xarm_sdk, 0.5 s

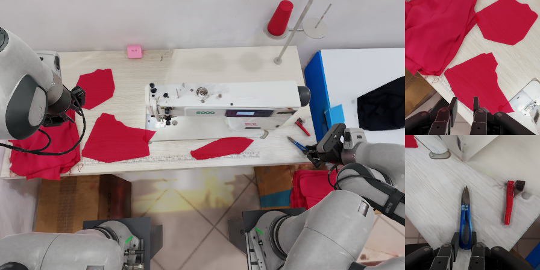R 289 -455 20, 33 33 -89, 71 -70 0, 22. L 369 338 258, 7 8 -99, 71 -70 0, 26. Camera 79 2 926, 31 -5 -95, -6 -100 4
right.set_servo_cartesian([289.5, -455.0, 19.7, 180.0, -27.7, 45.3])
right.set_gripper_position(206)
left.set_servo_cartesian([369.0, 337.7, 258.3, -179.7, -5.9, 45.5])
left.set_gripper_position(248)

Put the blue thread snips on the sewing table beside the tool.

right.set_servo_cartesian([290.2, -453.5, 20.2, 180.0, -28.1, 45.2])
right.set_gripper_position(47)
left.set_servo_cartesian([369.2, 337.7, 258.2, -179.7, -5.9, 45.5])
left.set_gripper_position(252)
